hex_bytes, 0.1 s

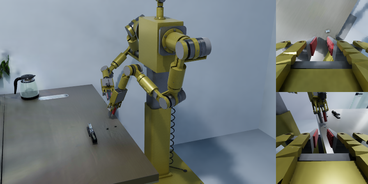R -200 809 2095, 18 34 -92, -98 0 -20, 24. L -172 842 1902, -33 91 26, 63 0 77, 28. Base. Camera 872, 0 34 94, 100 0 0

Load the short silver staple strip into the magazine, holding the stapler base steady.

800800800800800800AE882E81381181C7FB7CDA67800800800
